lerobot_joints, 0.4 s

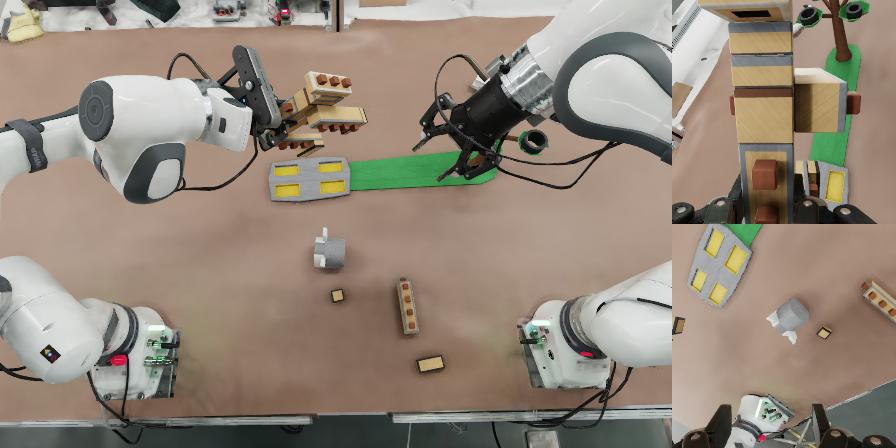R joints 29 -35 10 -137 40 112 72, 240 -143 428, -16 53 -83, -73 -63 -26, 59. L joints -44 -28 -7 -150 -8 171 34, 363 112 396, 45 -53 -72, -89 -32 -33, 31. Camera -94 18 1032, 35 1 -94, -1 -100 -1
{"right_j1.pos": 29.0, "right_j2.pos": -35.4, "right_j3.pos": 10.0, "right_j4.pos": -136.8, "right_j5.pos": 40.3, "right_j6.pos": 111.5, "right_j7.pos": 71.8, "right_grip.pos": 69, "left_j1.pos": -43.5, "left_j2.pos": -27.7, "left_j3.pos": -7.5, "left_j4.pos": -150.0, "left_j5.pos": -8.1, "left_j6.pos": 171.3, "left_j7.pos": 34.4, "left_grip.pos": 37}

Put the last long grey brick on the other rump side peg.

{"right_j1.pos": 35.5, "right_j2.pos": -47.3, "right_j3.pos": 11.4, "right_j4.pos": -153.6, "right_j5.pos": 35.4, "right_j6.pos": 108.0, "right_j7.pos": 59.0, "right_grip.pos": 69, "left_j1.pos": -43.5, "left_j2.pos": -27.7, "left_j3.pos": -7.5, "left_j4.pos": -150.0, "left_j5.pos": -8.1, "left_j6.pos": 171.4, "left_j7.pos": 34.3, "left_grip.pos": 0}
